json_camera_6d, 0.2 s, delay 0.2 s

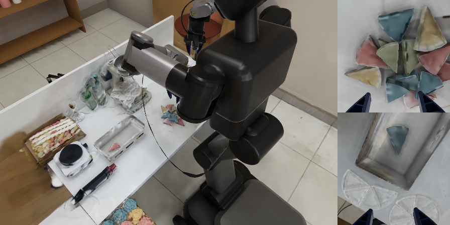R 149 -360 1387, 0 63 77, -100 -6 5, 39. L 25 -69 1222, 0 63 78, 68 57 -46, 44. Camera 1011, 0 -63 -77
{"right": {"position": [0.149, -0.360, 1.387], "rotation": [-0.078, 0.771, -0.632, -0.997, -0.061, 0.049], "gripper": 0.039}, "left": {"position": [0.025, -0.069, 1.222], "rotation": [0.733, -0.528, 0.428, 0.680, 0.569, -0.462], "gripper": 0.044}}

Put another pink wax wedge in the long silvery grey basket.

{"right": {"position": [0.150, -0.359, 1.387], "rotation": [-0.079, 0.771, -0.632, -0.997, -0.062, 0.049], "gripper": 0.038}, "left": {"position": [0.033, -0.058, 1.225], "rotation": [0.745, -0.517, 0.421, 0.667, 0.599, -0.443], "gripper": 0.057}}
